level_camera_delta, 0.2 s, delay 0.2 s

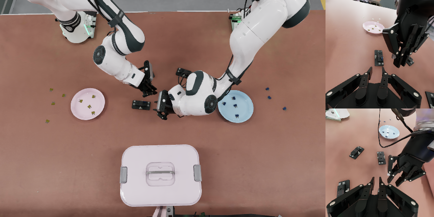R -66 924 436, 53 85 -1, 12 -9 -99, 18. L -55 960 366, -62 73 27, 18 -19 96, 35. Camera 1034, -2 94 35, 100 2 0

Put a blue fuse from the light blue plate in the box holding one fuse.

R536474547493481500501 L590470510483517490499
